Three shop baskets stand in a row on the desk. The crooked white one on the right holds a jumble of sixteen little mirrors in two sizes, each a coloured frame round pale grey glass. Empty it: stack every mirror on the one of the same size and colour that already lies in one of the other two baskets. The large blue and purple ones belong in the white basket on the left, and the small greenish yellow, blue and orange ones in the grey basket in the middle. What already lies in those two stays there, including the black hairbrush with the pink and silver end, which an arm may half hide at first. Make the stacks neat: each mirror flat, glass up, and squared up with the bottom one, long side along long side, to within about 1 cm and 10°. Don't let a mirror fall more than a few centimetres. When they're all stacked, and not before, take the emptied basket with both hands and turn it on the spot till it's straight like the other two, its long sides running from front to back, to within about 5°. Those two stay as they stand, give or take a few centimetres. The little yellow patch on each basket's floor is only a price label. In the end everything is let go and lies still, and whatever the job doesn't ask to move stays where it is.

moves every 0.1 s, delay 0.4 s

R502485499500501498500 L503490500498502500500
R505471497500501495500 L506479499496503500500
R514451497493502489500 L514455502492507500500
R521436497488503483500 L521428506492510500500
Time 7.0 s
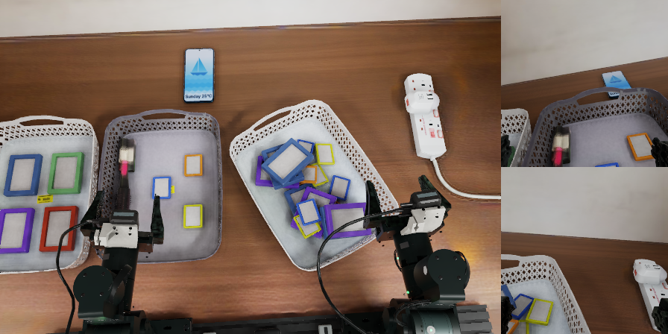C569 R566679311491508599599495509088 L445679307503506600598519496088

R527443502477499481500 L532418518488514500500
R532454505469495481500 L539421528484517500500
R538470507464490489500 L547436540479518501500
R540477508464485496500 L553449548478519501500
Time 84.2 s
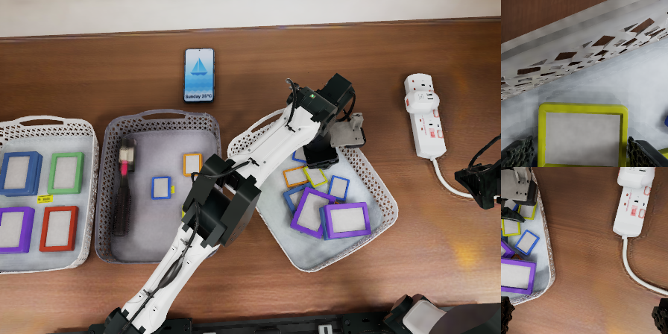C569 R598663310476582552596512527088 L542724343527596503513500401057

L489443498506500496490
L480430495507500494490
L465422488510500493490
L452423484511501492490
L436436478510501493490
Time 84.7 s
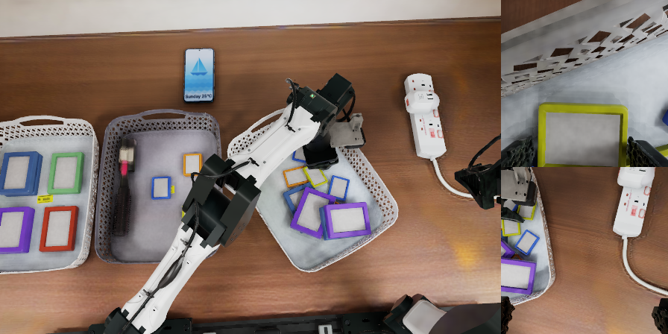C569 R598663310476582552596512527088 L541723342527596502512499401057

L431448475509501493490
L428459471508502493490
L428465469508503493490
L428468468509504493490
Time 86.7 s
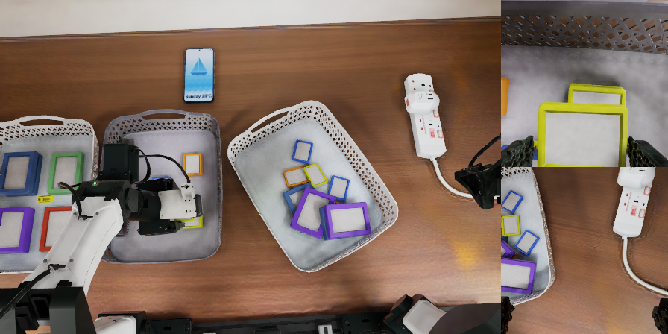C569 R598663310476582552596512527088 L464711307544588518507517402057

L502500497
L502499498
L502498500
L502497501
L501497500
L501498500
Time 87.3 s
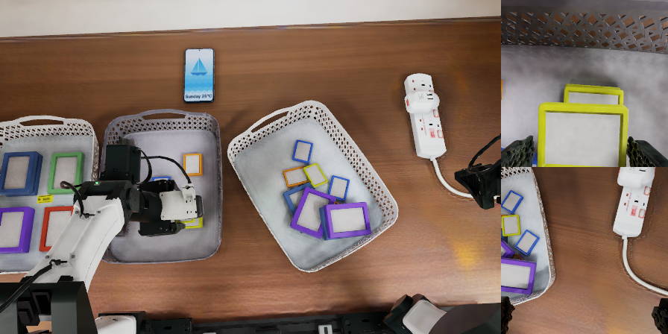C569 R598663310476582552596512527088 L464712307544588517507515401057

L500498501
hold
hold
hold
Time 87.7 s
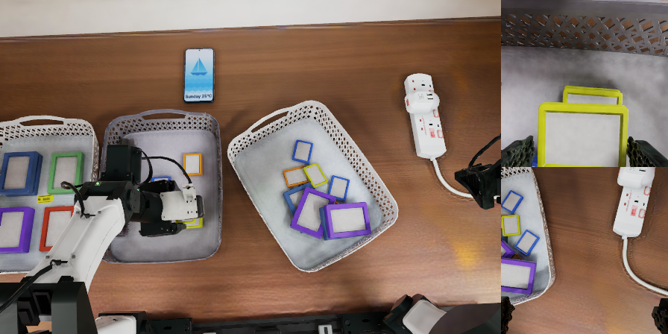C569 R598663310476582552596512527088 L464712307544588517507515401057

L503507502498501501490
L506516503495502501490
L506522502493503501490
L505524501491502501490
L503517503494502501490
L502512505496501501490
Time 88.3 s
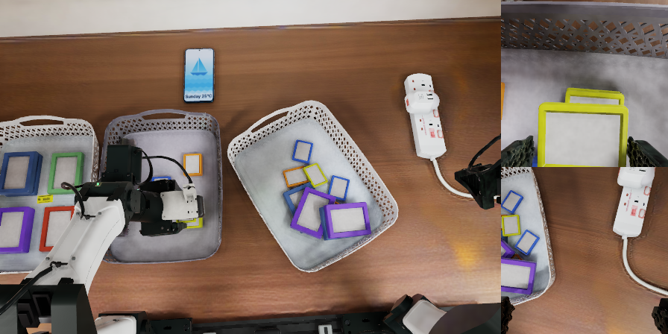C569 R598663310476582552596512527088 L465712307545588517507516402057

L501506507
L500503507
L500501507
L500501507
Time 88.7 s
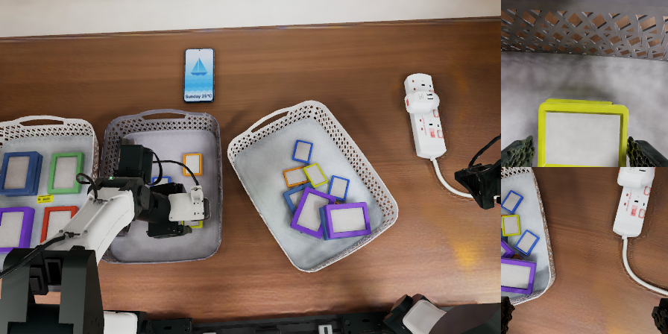C569 R598663310476582552596512527088 L467719306545589508504507400057

L500501507
L499501507
L499500507
L499500505
L499500503
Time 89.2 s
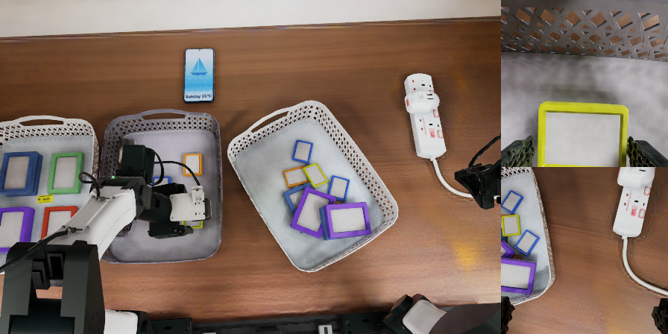C569 R598663310476582552596512527088 L467720306545589508504507400057

hold
L499484502505500500517
L499467503509500499517
L506448507506495500515
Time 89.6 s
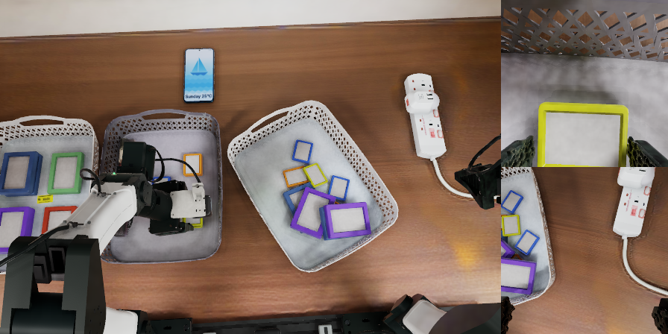C569 R598663310476582552596512527088 L467720307545589508504507400057

L513437511502490501500
L530449521494481503500
L542465527488472506500
L555484533484459507494
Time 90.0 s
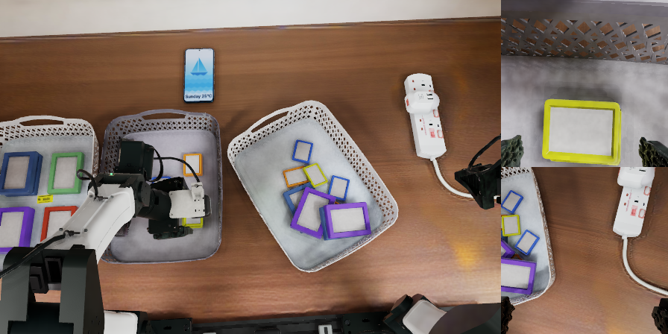C569 R598663310476582552596512527088 L468715307545589509504509400072

L560499537483448508494
L562510539485439509491
L561514543489435509493
L558519544493435508490
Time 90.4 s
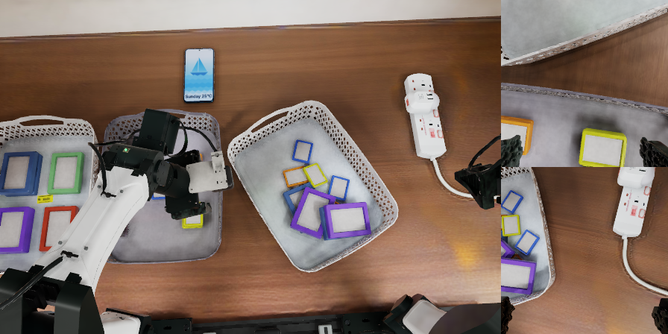C569 R598663310476582552596512527088 L481698315542590512516506401072

L555522545496436507493
L547523541498445505500
L541522539501453503500
L527521531502466503500
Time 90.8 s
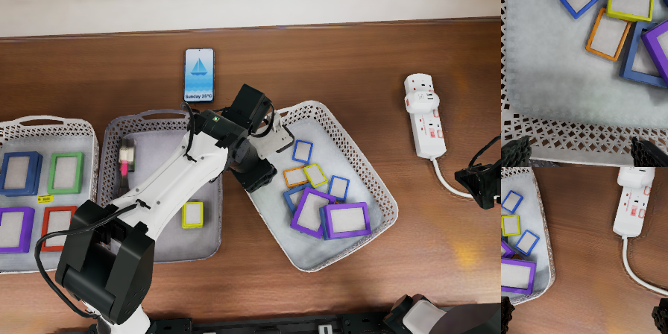C569 R598663310476582552596512527088 L507700327527595514560495420060

L518521525503476503500
L505521516502485503500
L497521510501491504500
L494514506501495504500
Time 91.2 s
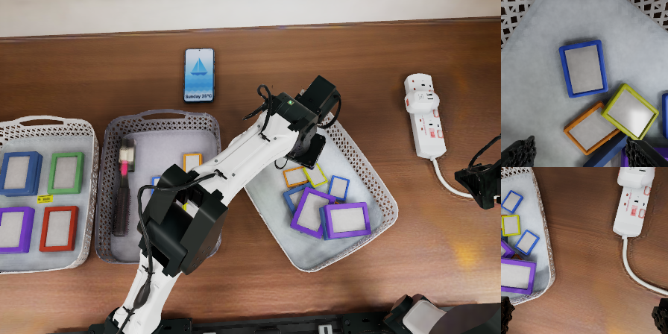C569 R598663310476582552596512527088 L527708339514597520591495458055

L495507506502497503500
L496502506503498503500
L495501506503498503500
L495501506503499503500
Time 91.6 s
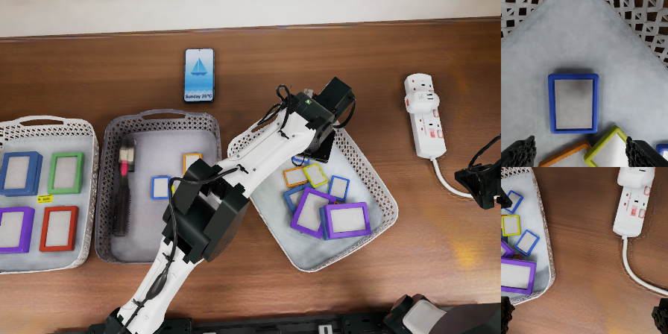C569 R598663310476582552596512527088 L531715343510597521596496472055

L495502505502499503500
L496502504
L497502503
L497502501
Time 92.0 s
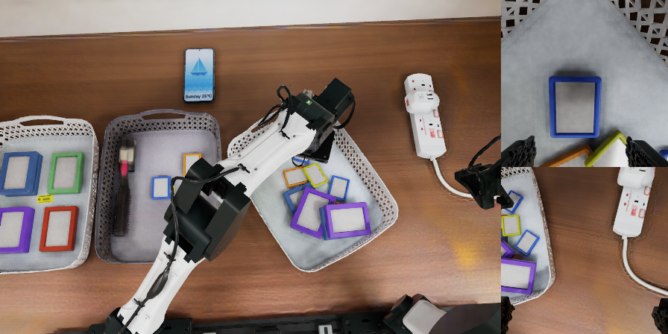C569 R598663310476582552596512527088 L531716343509597522596497473055

L498501500
hold
hold
L499509500
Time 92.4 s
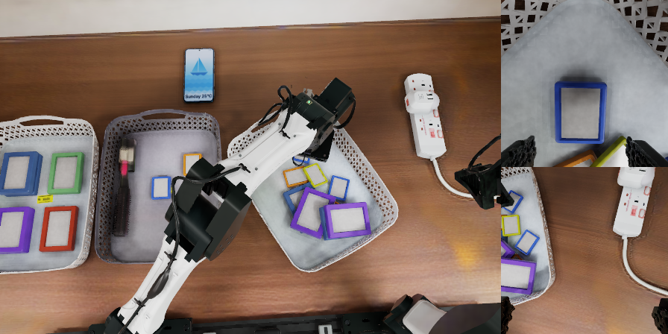C569 R598663310476582552596512527088 L530716344507597524596499473055

L500517501498499501500
L500522501
L500523501
L501515502
L500510501
L499508499
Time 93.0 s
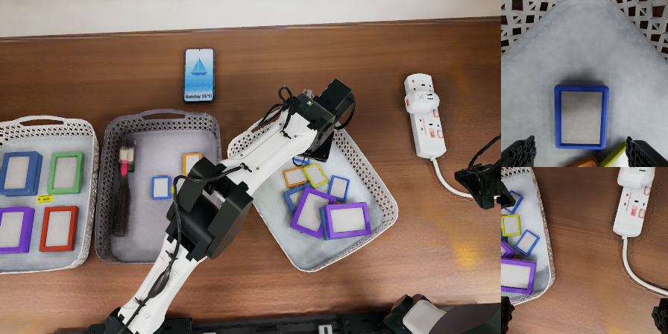C569 R598663310476582552596512527088 L530718344506597523596500474055

L498507498
L497507497
L496507497
L496507497
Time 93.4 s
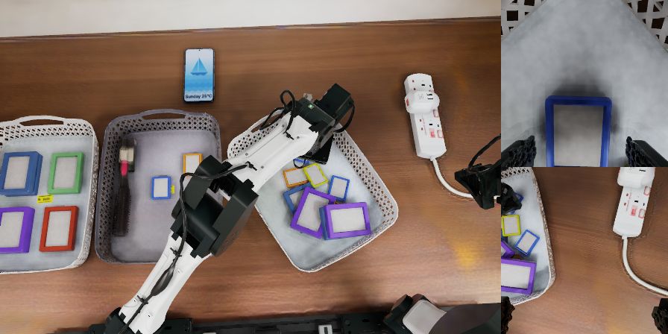C569 R598663310476582552596512527088 L531722345506597523597500474055

L496507497
L496508496497500502500
L497506496
L498503497498500501476
L500500499499500500476
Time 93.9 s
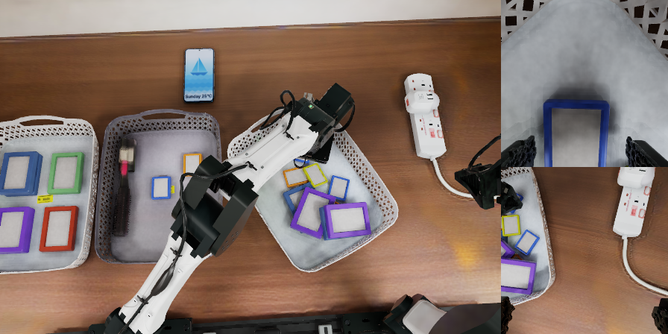C569 R598663310476582552596512527088 L531723346507597524597500474055

L500500499500500500489
L500500499500500500494
L500500499500500500494
L500500499500500500494
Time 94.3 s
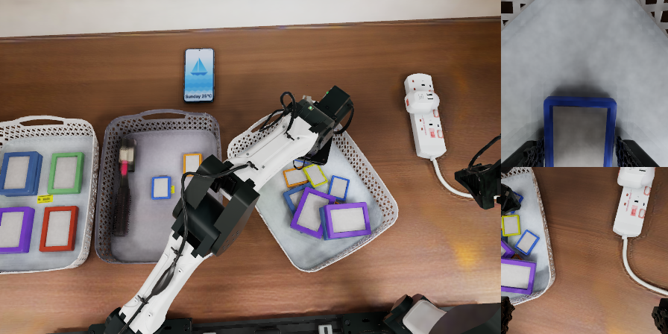C569 R598663310476582552596512527088 L531724345505597522597501474040

L500478500502500498463
L501457500504500496490
L489439496505500495490
L480423494507499493490
L461414489509497493490
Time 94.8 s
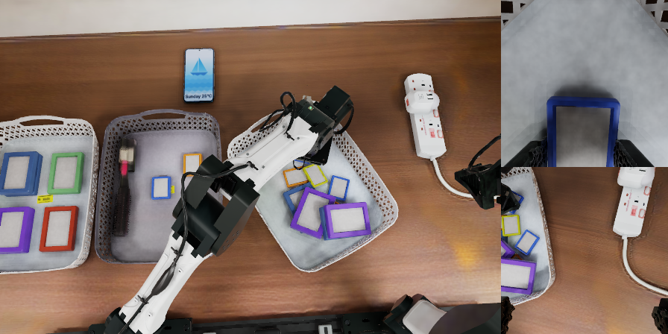C569 R598663310476582552596512527088 L531724345505597522597501474038

L443416487509495493490
L429432484508493495490
L424445483507493496490
L422457481507493497490
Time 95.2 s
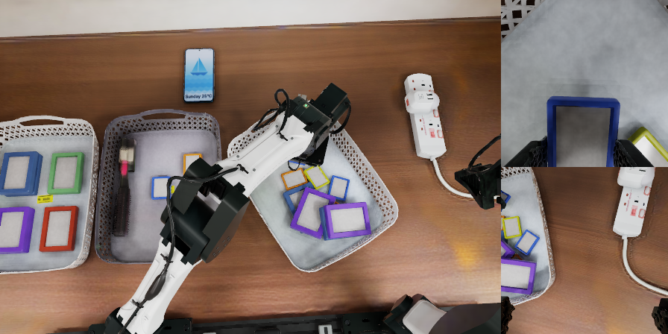C569 R598663310476582552596512527088 L525714340505597522597501475038

L421463480507493497490
L420468480507493497490
L420472480507493497490
L422486481506495497490
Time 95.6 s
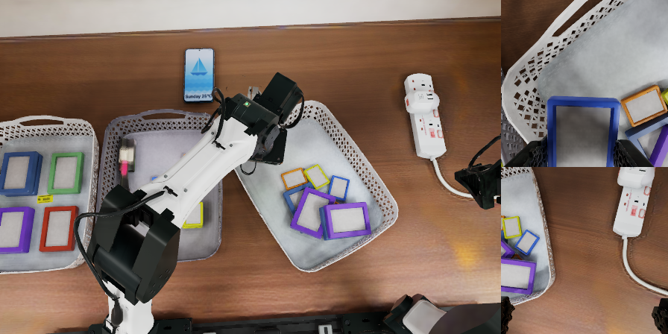C569 R598663310476582552596512527088 L501696334505596526599499485038

L425498482506497498490
L440516487505500499490
L455527492505502499490
L477540496501504499490
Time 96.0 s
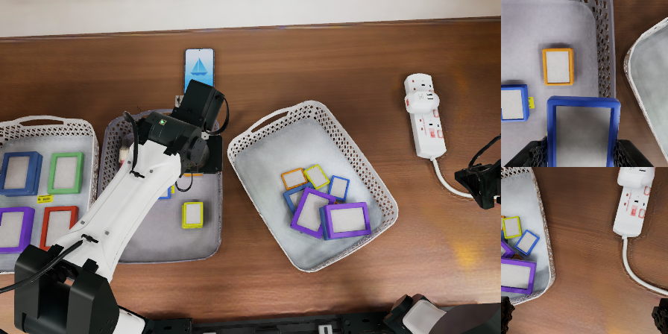C569 R598663310476582552596512527088 L471689326501595530600499499038

L489547498497505499490
L499537501496505499490
L501529500494504499490
L502511502498503499490
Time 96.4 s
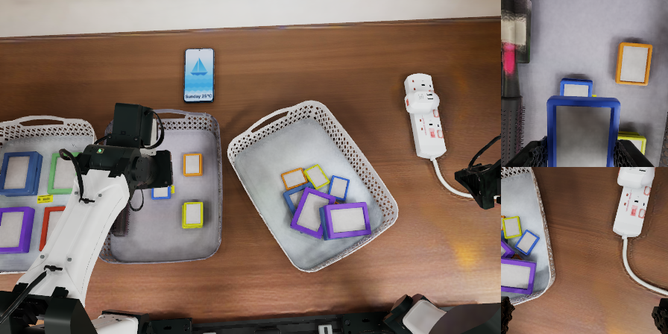C569 R598663310476582552596512527088 L450698323498594533600499507038

L502501504
L502496504503502498490
L502496504503502498490
L502496504503502498490
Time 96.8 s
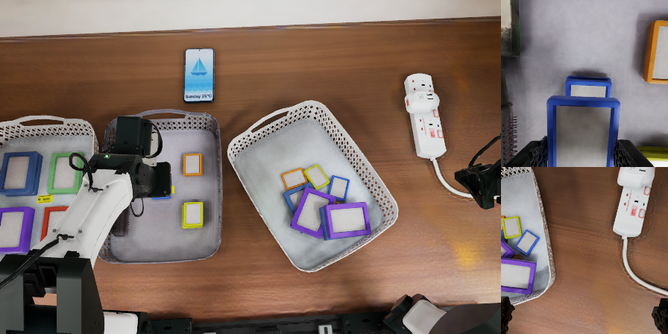C569 R598663310476582552596512527088 L448711322498596526600500505038

L502496503503501498490
L501496502
L501497501
L500496501
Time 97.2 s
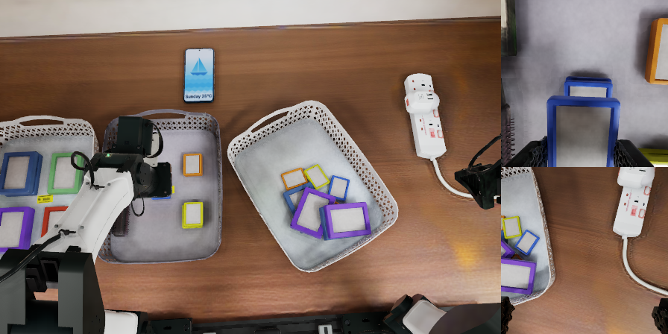C569 R598663310476582552596512527088 L448712322499596526600500504038

L500496501
L500496501
L500497501
hold
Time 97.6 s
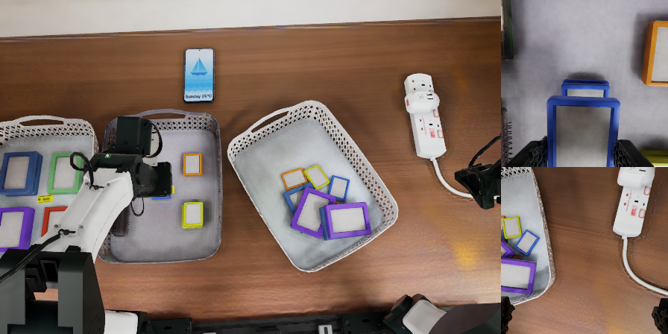C569 R598663310476582552596512527088 L448712322500596527600499504038

hold
hold
L501509501497500500504
L502518502495500500500
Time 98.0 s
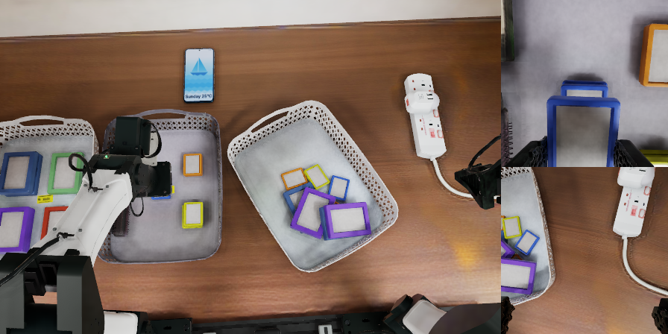C569 R598663310476582552596512527088 L448711323501596528600498504038

L502524502493500500500
L503528501492499500490
L503522502494499500490
L502517502495499500504
L502512502496499500500
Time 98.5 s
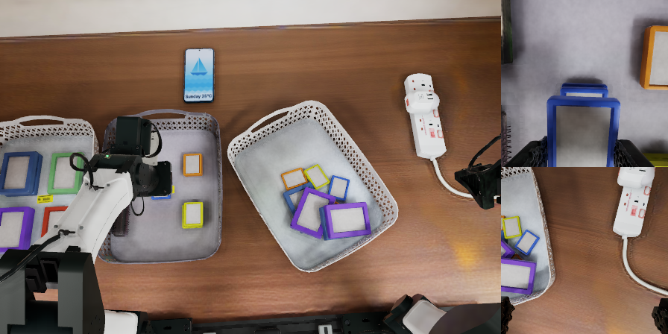C569 R598663310476582552596512527088 L449713323501596527600498504038

L502508502
L502505503498500500490
L502504504
L502504504499499500504
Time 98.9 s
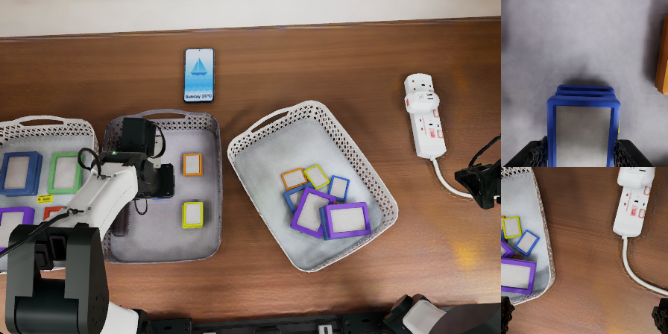C569 R598663310476582552596512527088 L449719323500598522600499504038

L502504504
L502502504
L501499505501499500490
L501482506505500500517
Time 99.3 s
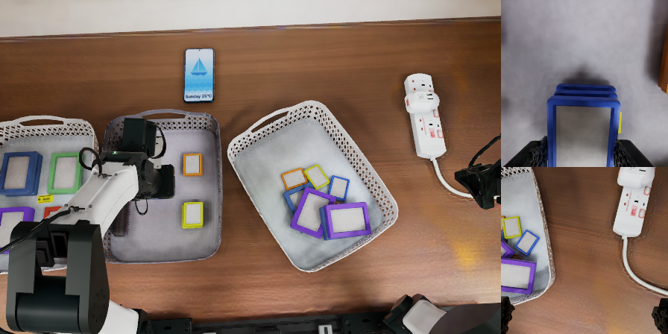C569 R598663310476582552596512527088 L448719322500598521600499504038

L501465506509500500518
L510450505507503500512
L520441506505506500500
L543454508501513501500
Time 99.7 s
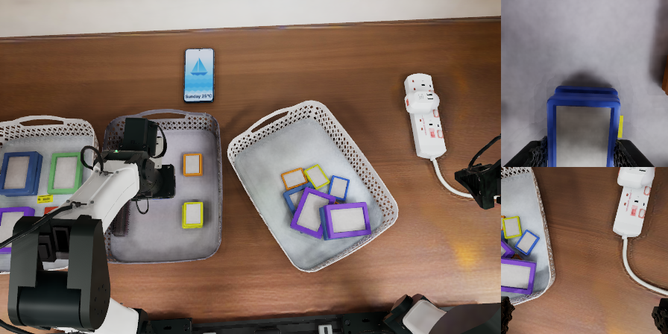C569 R598663310476582552596512527088 L449720323500598520600499505040

L560469506497519502500
L574482505496525502505
L579492505497529502505
L582498503498533502508
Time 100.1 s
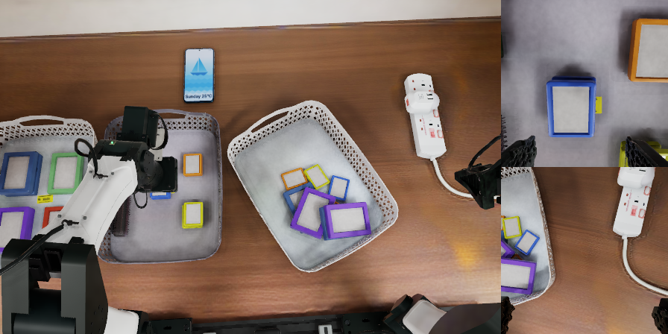C569 R598663310476582552596512527088 L453708323501598521600499500055

L583500503499536502506
L583503502500538502508
L584505501500539501506
L582507501501538501500
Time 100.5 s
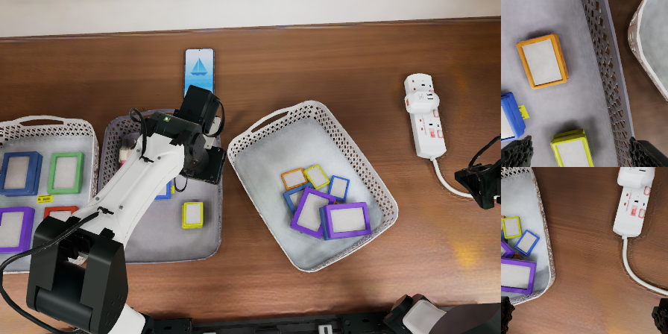C569 R598663310476582552596512527088 L478701326506598517596499472061

L581509501501536500500
L571512501501530499500
L563514500501525499500
L544519499500517500500
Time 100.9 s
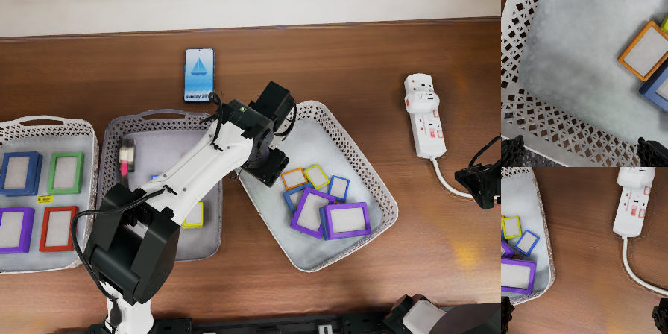C569 R598663310476582552596512527088 L508702328510598514578501437070

L530522499500512500500
L515523498499507501500
L508520499499505501500
L505512498499504501500
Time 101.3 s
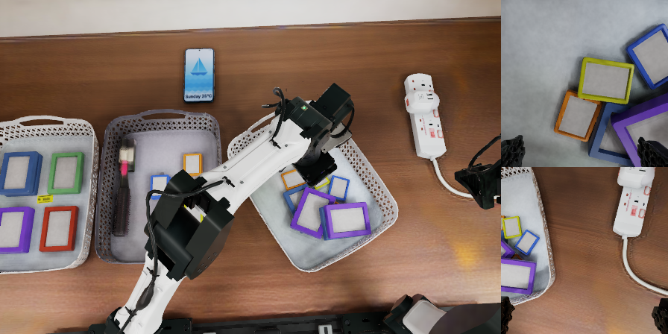C569 R598663310476582552596512527088 L532707330515598512556501417070

L504505497499503500500
L505501497500503500500
L505500497
L504500497
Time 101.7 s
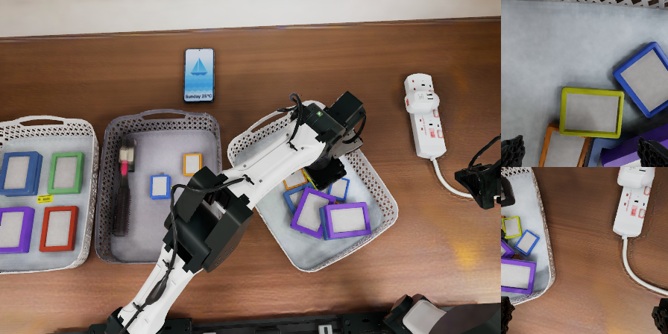C569 R598663310476582552596512527088 L536714331515598510552501414070

L503501497
L503502497
L502502498
L501501498
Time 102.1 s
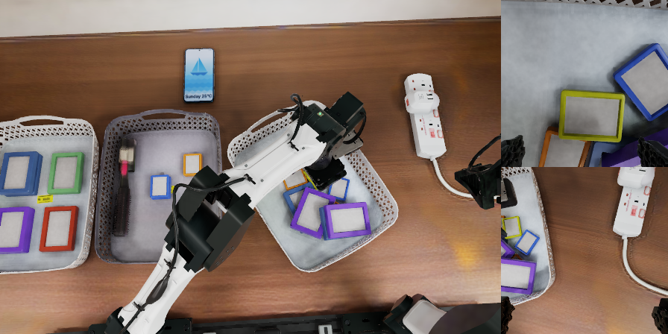C569 R598663310476582552596512527088 L537715331515598510551501414070

hold
hold
hold
L500508499498500500500
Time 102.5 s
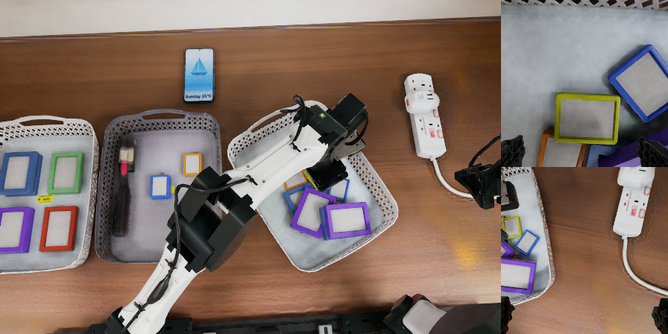C569 R598663310476582552596512527088 L538715330515598510550501413070

L500517499497500501500
L500522499497501501500
L501522500497501501500
L501516501
L500512501
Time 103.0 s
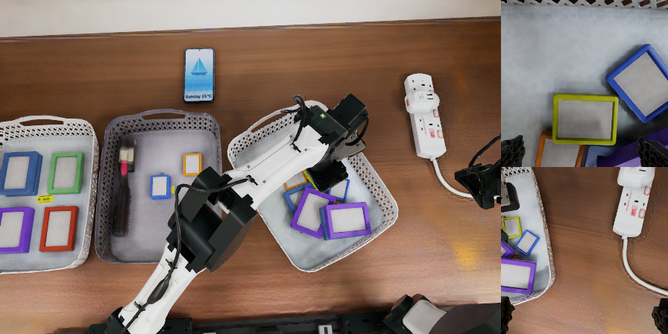C569 R598663310476582552596512527088 L538716330515599509549500413070

L500506502
L499504501
L498504500
L498504500
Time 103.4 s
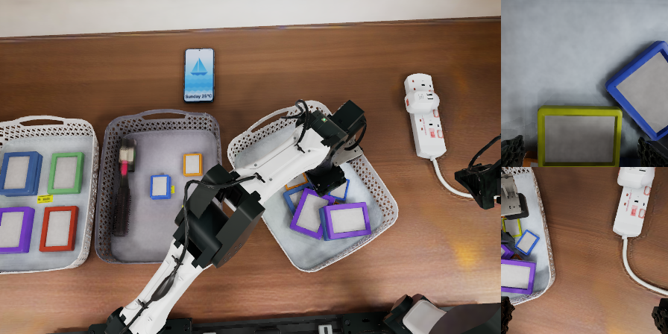C569 R598663310476582552596512527088 L538722329513599505548498412070

L498504500
L498504500
L497504500
L497504499
L497504499
L496504499
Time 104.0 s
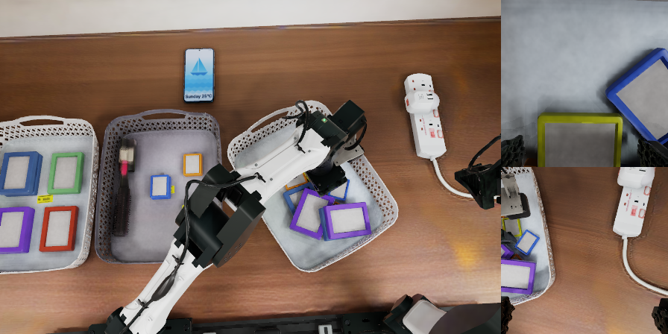C569 R598663310476582552596512527088 L539723330514599506548498412070

L497504499
L497503499
L498502499
L499502499
L499501499
L499501499
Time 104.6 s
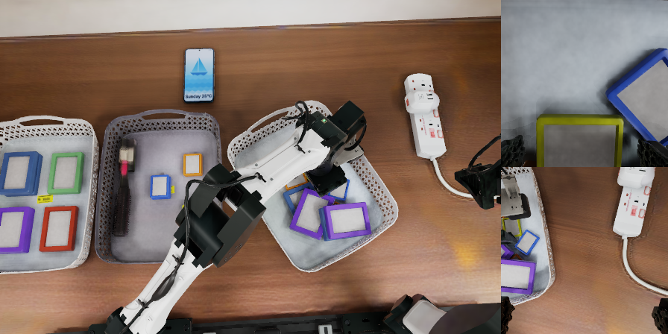C569 R598663310476582552596512527088 L539723330514599506548498412070

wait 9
L499501499499500500479
L499501499499500500479
L498500501500500501490
L498500502501500501492
L499500502501500501492
L499500501500500501492
